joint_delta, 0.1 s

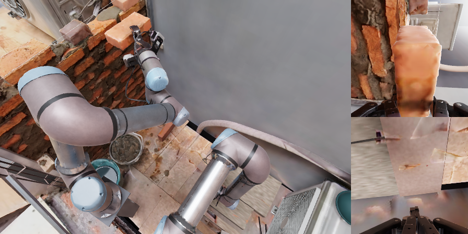R joints 83 -7 112 -228 -94 8, 557 -193 278, 54 -14 -83, 26 97 1, 0. L joints 72 -72 112 -213 -19 81, 627 434 1006, 61 79 -5, 0 6 100, 48. Camera 77 -87 1588, 41 24 -88, 50 -87 0

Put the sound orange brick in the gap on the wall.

R500500500500500500499 L562546443428465593460
